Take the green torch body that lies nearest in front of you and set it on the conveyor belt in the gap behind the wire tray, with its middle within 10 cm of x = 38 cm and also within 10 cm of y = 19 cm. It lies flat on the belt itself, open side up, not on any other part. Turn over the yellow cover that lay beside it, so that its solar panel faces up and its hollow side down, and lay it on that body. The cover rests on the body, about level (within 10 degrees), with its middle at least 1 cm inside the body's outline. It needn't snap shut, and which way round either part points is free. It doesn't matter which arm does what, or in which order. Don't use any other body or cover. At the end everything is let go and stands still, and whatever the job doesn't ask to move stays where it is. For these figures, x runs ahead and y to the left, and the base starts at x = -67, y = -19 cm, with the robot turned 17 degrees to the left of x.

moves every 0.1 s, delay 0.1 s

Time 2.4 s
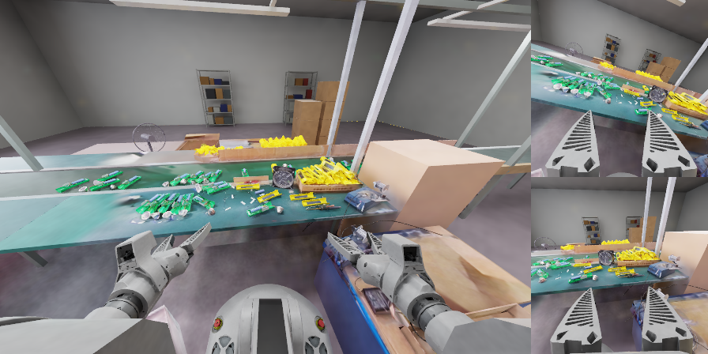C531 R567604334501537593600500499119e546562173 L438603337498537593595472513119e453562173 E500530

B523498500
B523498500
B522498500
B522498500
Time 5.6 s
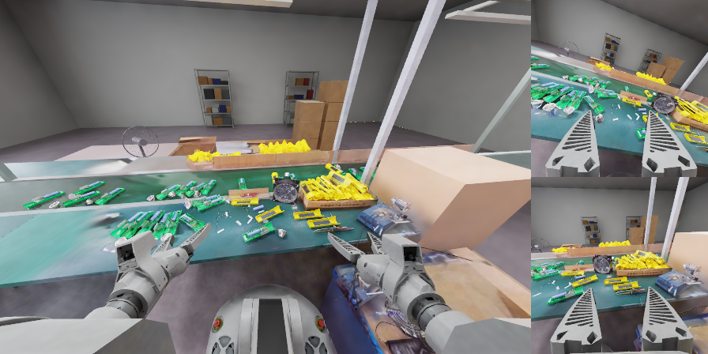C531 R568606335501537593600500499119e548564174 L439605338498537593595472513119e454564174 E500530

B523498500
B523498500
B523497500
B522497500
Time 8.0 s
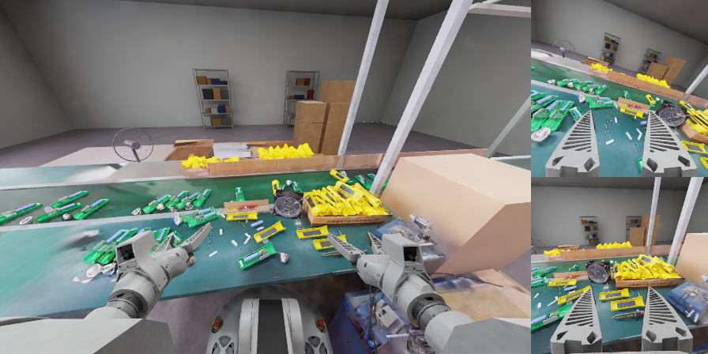C530 R570603338500537593600500500119e552561176 L442602340497537593595472514119e458562175 E500530

B523498500
B523498500
B523498500
B523498500
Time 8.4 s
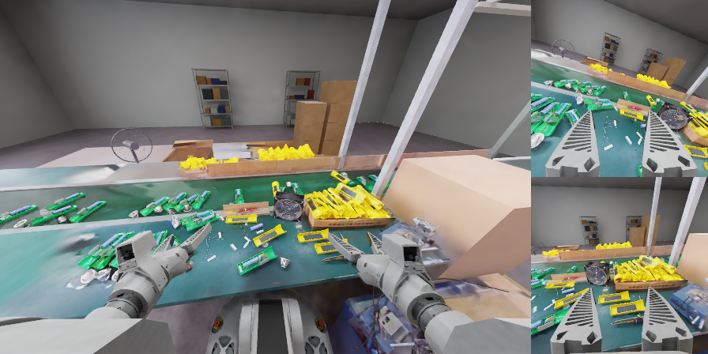C530 R571607337500537593600500500119e552564175 L443605339498537593595472513119e458565175 E500530

B522498500
B522498500
B522498500
B522497500
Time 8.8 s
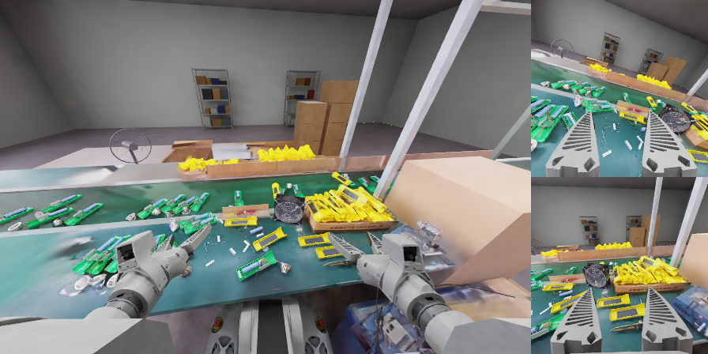C530 R568606338500537593600500500119e549564176 L440605340498537593595472514119e456565176 E500530

B523497500
B523497500
B523498500
B523498500
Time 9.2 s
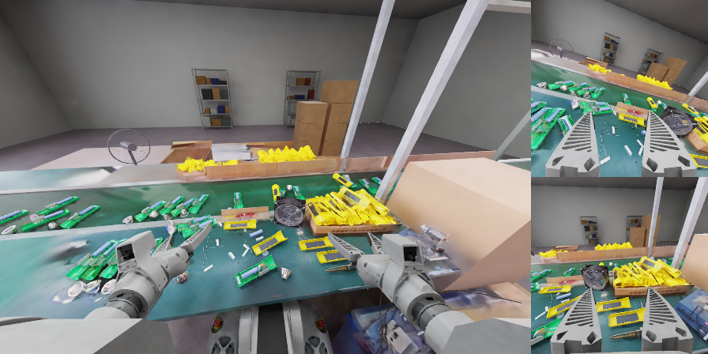C530 R569605334501537593600500499119e548563173 L441604338499537593595472512119e455563174 E500530

B522498500
B522498500
B522498500
B522498500
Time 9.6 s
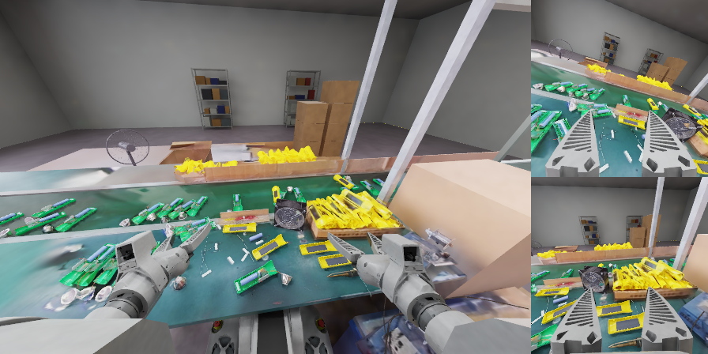C530 R569604337500537593600500500119e551562175 L441603339497537593595472514119e457563174 E500530

B523497500
B518497500
B513497500
B508498500
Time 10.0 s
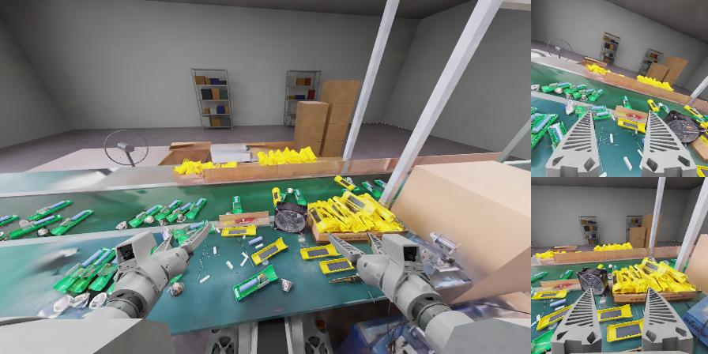C531 R570606336499537593600500502119e553564174 L441605336496537593595472515119e460565172 E500530

B505498500
hold
hold
hold
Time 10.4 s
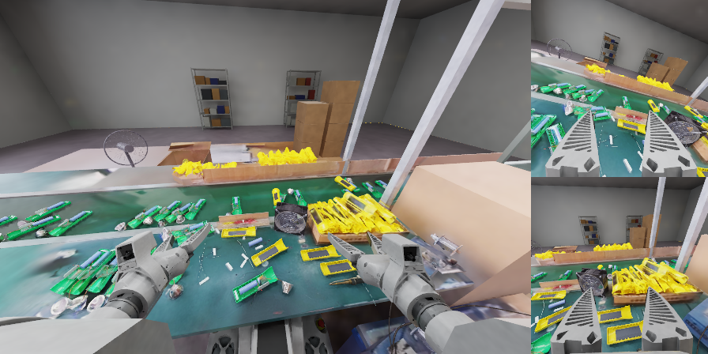C531 R570606336499537593600500502119e553564174 L441605336496537593595472515119e460565172 E500534

E500574
E500575
E500533
hold
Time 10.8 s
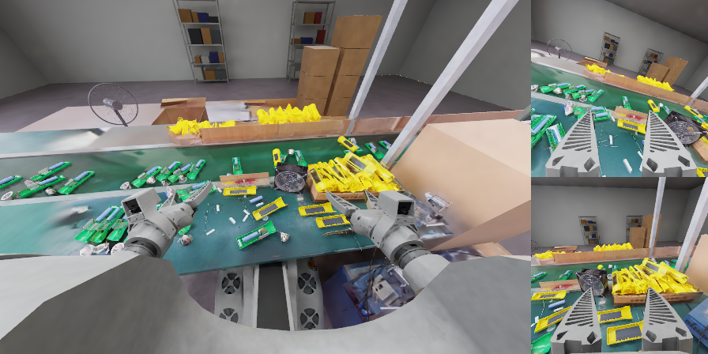C545 R568602335500537593600500500119e549560173 L440601337498537593595472513119e455561173 E500544

hold
R496501501499496498500 L503501499500503501500
R492502501498492496500 L506502497499505502500
R486502503497487494500 L510504496498508503500e468495495
R482503504496484492500 L511503496498509503500e459493495
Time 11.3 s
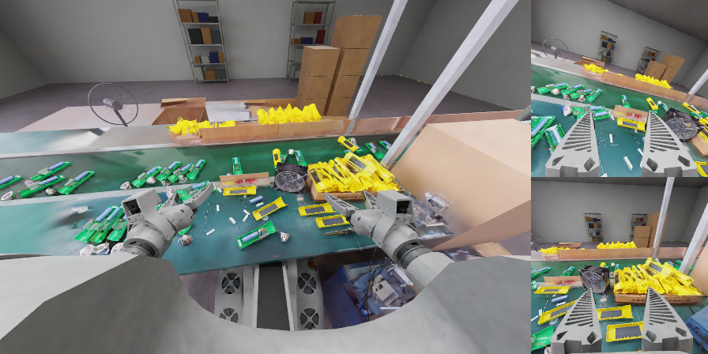C545 R566604335493540591599495510119e556564175 L441601336502538592596475508119e451560172 E500544

R480502505496483491495 L514505495498511504500
R479502505496482491495 L515507493497512505500
R480502505496482492494 L515507493497512505493
R480502505496482492500 L516505494497512504493e468495503
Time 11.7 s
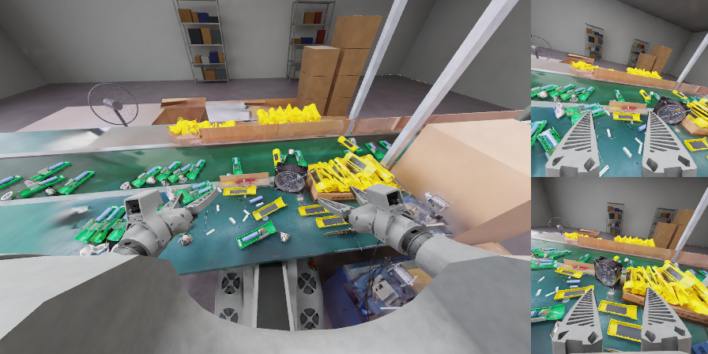C545 R559606336479547586594486531113e569572181 L445604334512542590598481496117e439558172 E500544

R481502505496482491500 L516504495498512504494e467495504
R481502505496482490500e556517543 L515506494498513505500
R482503505496483491495 L515507494497513504500
R482504505496482491495 L515506494497512504500
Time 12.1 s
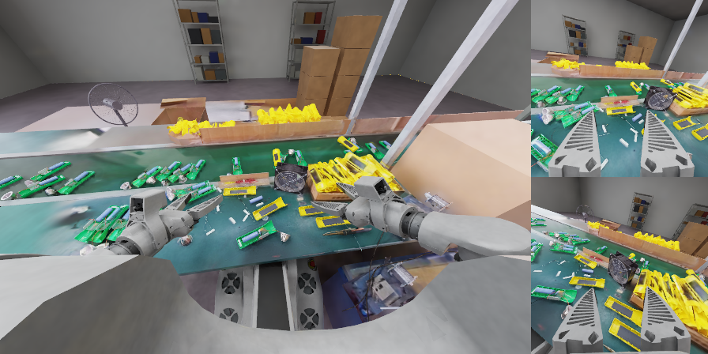C545 R550608337463557574579478557109e591580198 L452606331526546585597487478110e427556174 E500544

R483504505496482490495 L515506494498512505495
R484504506496483490500 L515507494498512505495
R483505506496483490500 L514509493497512505495e469495513
R481506505496482491500 L514509493497512505500e468495515
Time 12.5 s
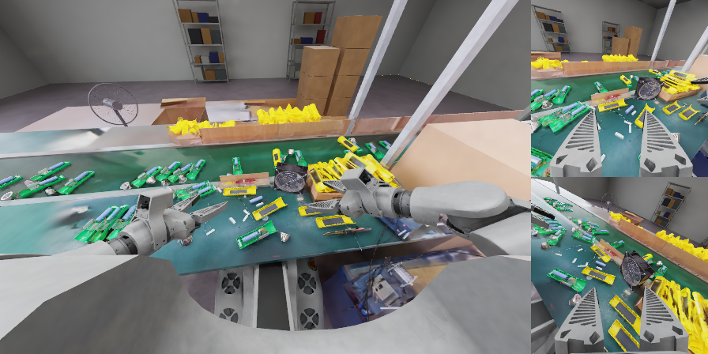C545 R543610338455567559560473576104e608580219 L457608329536551578592492463104e417556178 E500544

R482507506496482490494 L516510493497513505495
R482507507496482490494e533473563 L516510493497512504500
R484507508496483490495e528469563 L516511493498512504500
R485506511497483490500 L516512493498512505500
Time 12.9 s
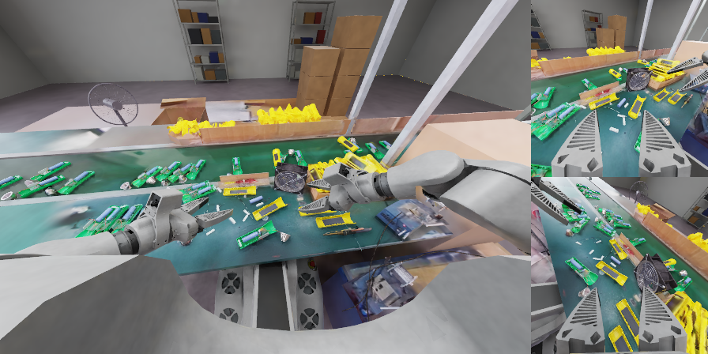C545 R535615338450575543538475589098e619574240 L462612326544556570586496450099e407555184 E500544

R485505513498483490495 L516513493498512505494
R485503517499483490500 L517515492497513505494e472495525
R484500520500483491495 L516517492497512505494e473494527
R481498523501483491500 L518518491497512505500
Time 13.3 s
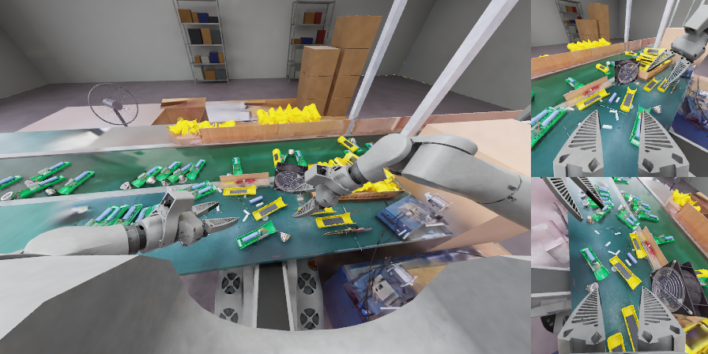C545 R529623335452585523512480597092e625564262 L470617322551561561577499436093e400554190 E500544

R476499523501483492495 L518519491497512505495
R472501521500483493500 L517520492498513505500
R471506516498483493494 L517521492498513505494
R470509514497482493500e468490552 L519521492498512505500
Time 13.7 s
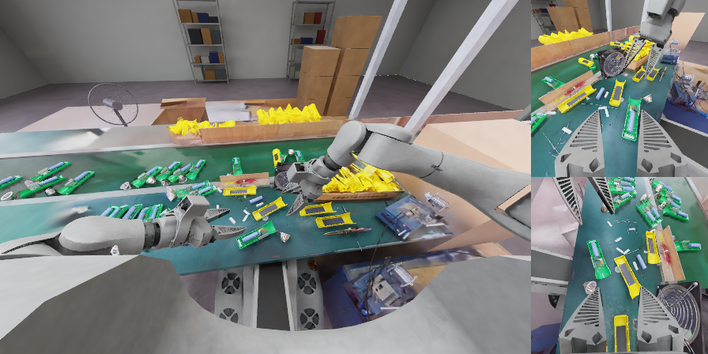C545 R521628340460591509486484598086e616565283 L478625317556567549565501424086e392553202 E500544

R472510512497483493494e470485547 L517520493498511504494
R478504515499486494500 L512517495499509504500
R481504512500489495500 L509513497499508504500
R488503505500494498500 L506507499500505502500
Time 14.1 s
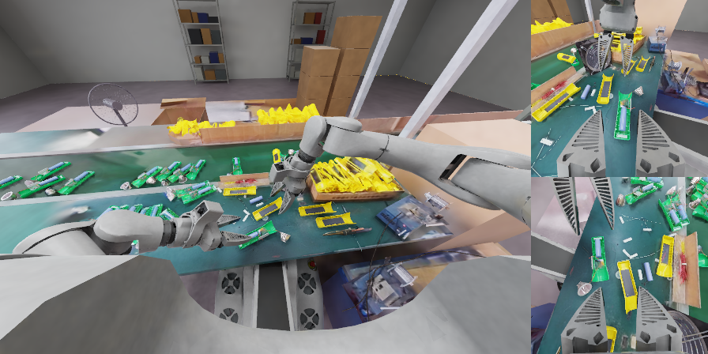C545 R512633343468595496464492593079e605561299 L484633314558571539554502416080e387553213 E500544

R490504502499495498500e492485516 L504506499500503502500
R492506501498494497500e491481518 L506507497499504501500
R491500509500494498500 L505507499500504502500
R491501506500495499500 L504505499500503501500
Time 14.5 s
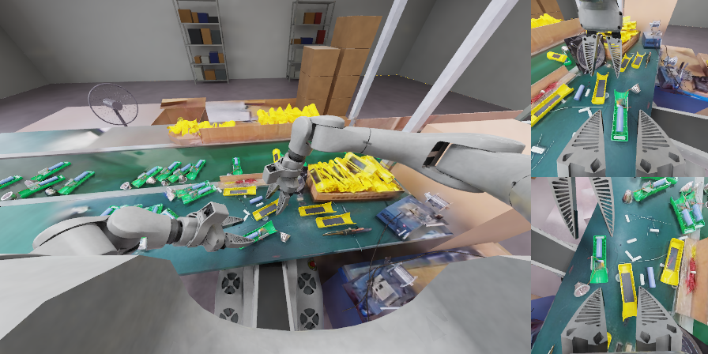C545 R507636345472596492457495590079e598558306 L484636314559573534549502413080e383554221 E500544

R494504500499496498500 L503504500500502501500
R496504500499497498500e494483512 L503504499500502501500
R496503500499497498500e495480513 L502504499500502501500
R495498508501497499500 L502504499500502501500
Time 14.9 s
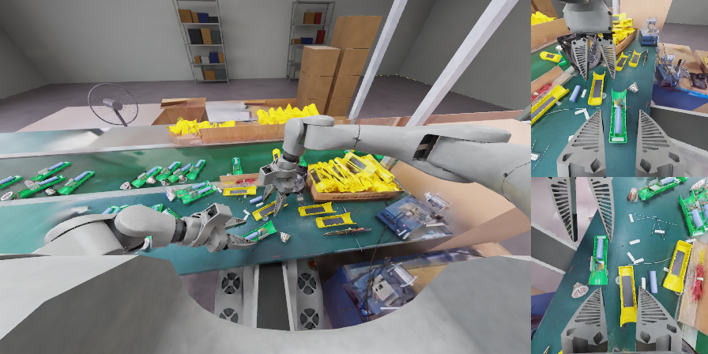C545 R505638345476596489452498588079e594554310 L486638314559574532546502411080e382554225 E500544

R494500505501497499500 L503504500500502501500
R496502500e496487507 L501502500
Re499487506
R499497504
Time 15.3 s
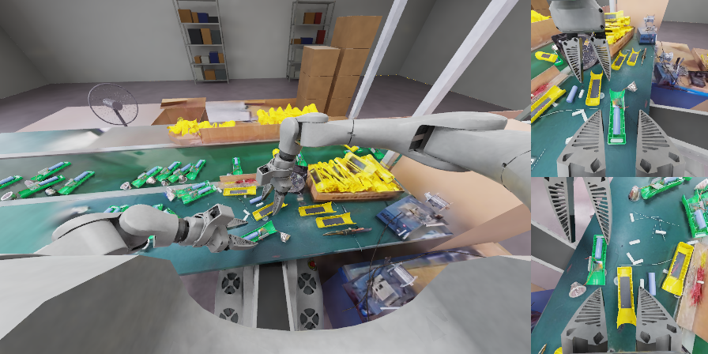C545 R503639346477597489450498587079e593550313 L487639314559574531544503410080e382554226 E500544

hold
hold
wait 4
L502509504
L504518508500499500500
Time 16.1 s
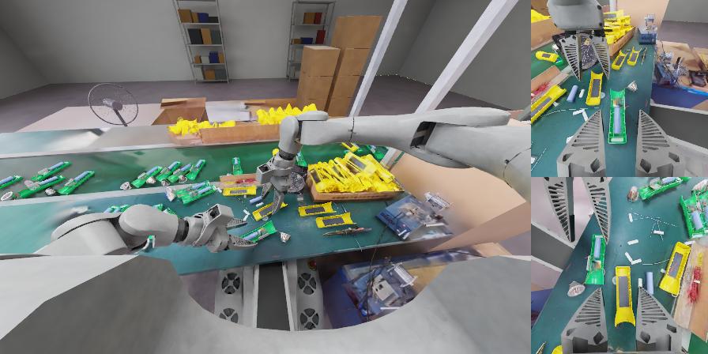C545 R503638346477597489450498587079e593549313 L487640313559575531544502410080e382554227 E500544

L507522512
Re501485505 L508524513
Re501482506 L507518512
R500494508 L505510510
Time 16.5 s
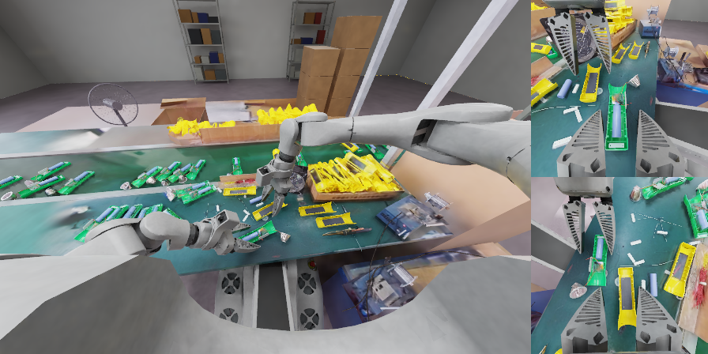C545 R503639345477597488450499586079e593547314 L489650315559575531545502411080e383559232 E500544

L504506507
L504505505
Re500489503 L503502504500499500460
Re500489503 L502499503500499499460
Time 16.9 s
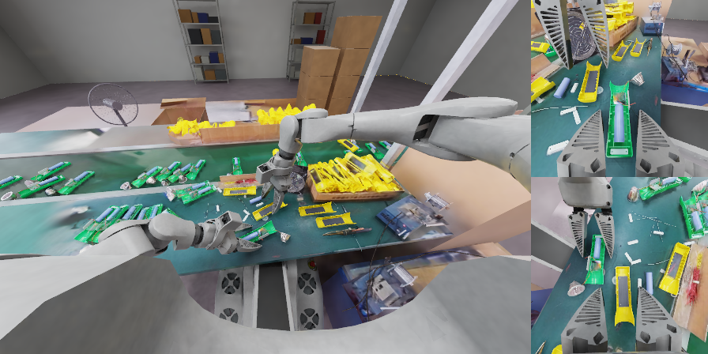C545 R503638346477597489450498586079e593545315 L490653317558575531545502411070e384561234 E500544

R500498503 L502498501500500499460
L502498500500500499460
L502498500500500500460
L502498500500500500460
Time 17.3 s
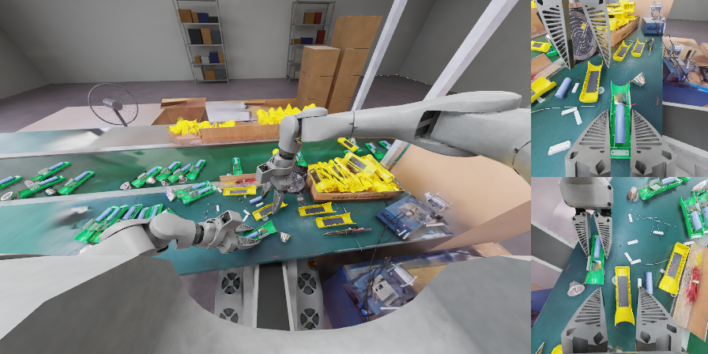C545 R503638346477597489450498586079e593543315 L490653318558575532545502411047e384561234 E500544

L492489494
L482480489
L479479480
R498506502e496495503 L482478478
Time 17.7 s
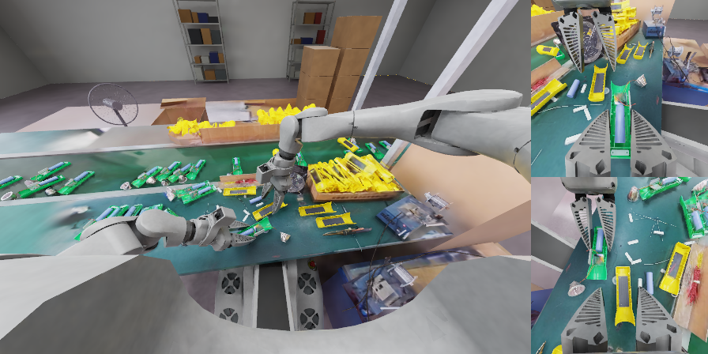C545 R503638346477597489450498586079e593542315 L485647318558575533546504411047e382556229 E500544

R497512504e493496504 L484476479
R496511508 L485475481
R495518505 L493486486
R495526501 L501497491
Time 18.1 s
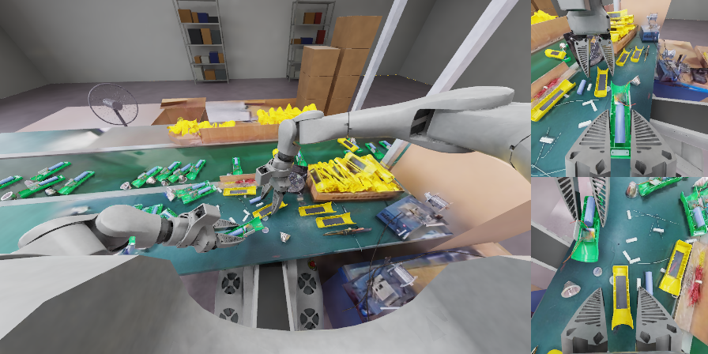C545 R502643348477597489450498587079e591542316 L477637313558575532545503411047e381548219 E500544

R497524498 L502500497
R498517497
R499512498
R500510498
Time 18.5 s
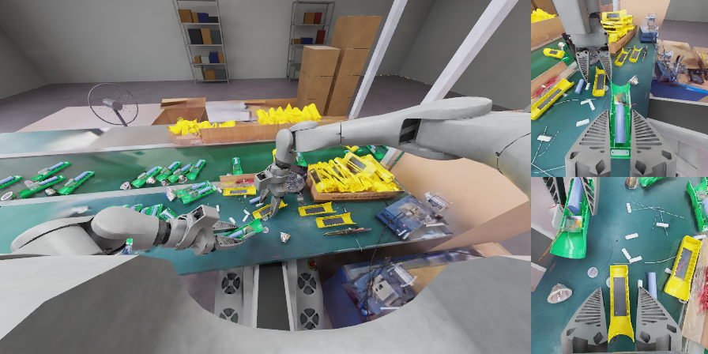C545 R501650348476597489450498587079e589546316 L477637311558575532545502411047e381547218 E500544

R500506499500499500460
R500503499500499500460
R501502499500499500460
R501502499500500499460
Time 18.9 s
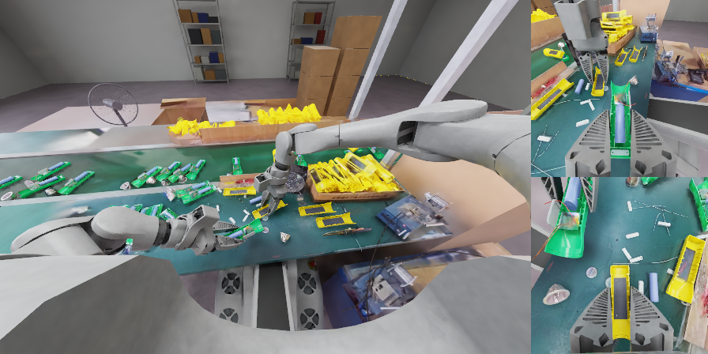C545 R500652348476596489449498586043e588547316 L477637311558575532545502411047e381547218 E500544

R501502499499500499460
R502502499499500500460
R501489499
R501477499
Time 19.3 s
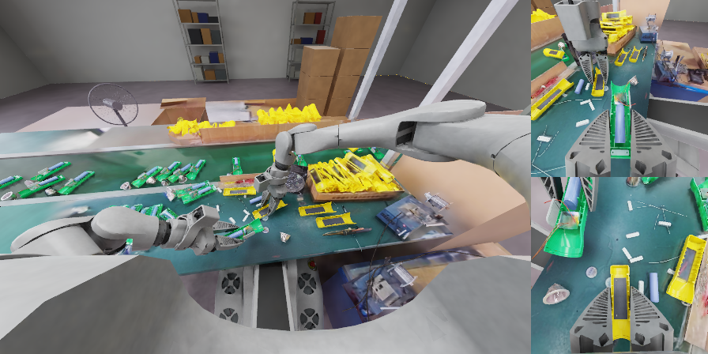C545 R501652348477597488449498586042e588546316 L477637311558575532545502411047e381547218 E500544

R503465501
R506461501
R507464501
R504476502
